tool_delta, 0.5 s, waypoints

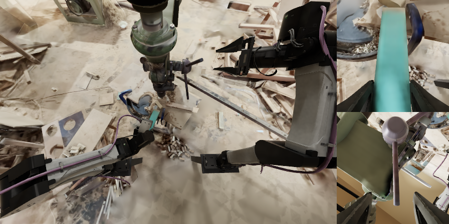R 173 297 297, -85 42 33, -5 55 -83, 51. L -115 675 138, 20 76 62, 95 1 -31, 44. Camera 731, 1 94 35, 100 -1 0

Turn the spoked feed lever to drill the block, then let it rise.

R494502500500498499499 L527507519500496498456
